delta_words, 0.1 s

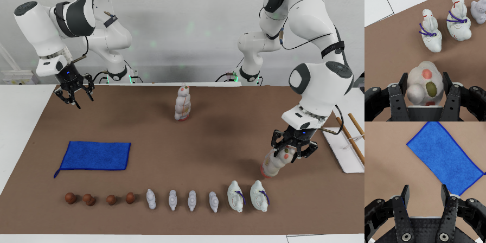R -374 614 544, 19 97 -17, -70 1 -71, 54. L 382 674 343, -12 95 -28, -92 0 39, 58. Camera 875, 1 80 60, 100 -2 0

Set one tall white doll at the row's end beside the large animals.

R tipaway 0 open 1 L right 33 up 6 near 47 ccw 11 close 40
